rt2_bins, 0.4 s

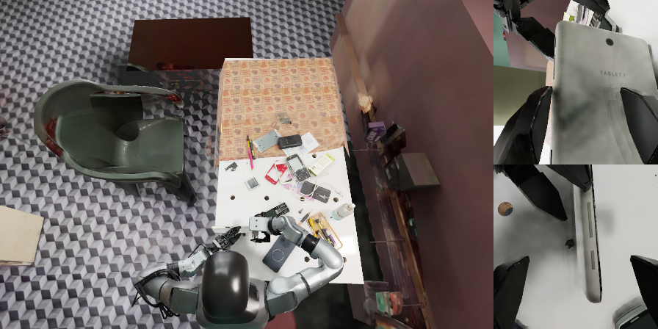R 224 -70 91, 1 64 -77, 100 -7 -4, 76. L 215 -12 84, 58 -78 -22, -33 3 -94, 53. Camera 70 -33 1122, 39 -1 -92, -1 -100 1

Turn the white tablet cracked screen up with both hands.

0 129 128 128 128 128 128 17 128 128 128 128 128 128 92
